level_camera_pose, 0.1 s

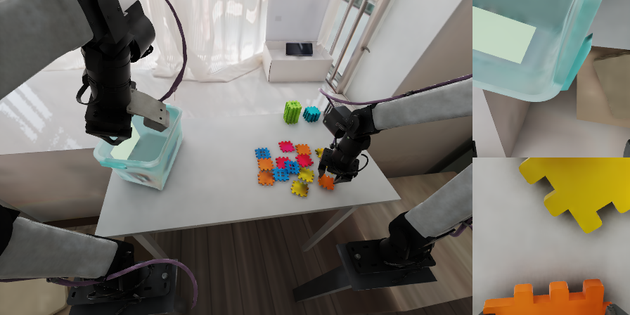R 324 539 365, 0 100 -1, 90 0 -44, 43. L -234 303 316, -35 92 15, 13 21 -97, 61. Camera 560, 4 78 63, 100 -5 0
R581635341500600499590500456043 L442576329465592515513521403061

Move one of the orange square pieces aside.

R581634341500600499590500457032 L442576329465592515513521403062
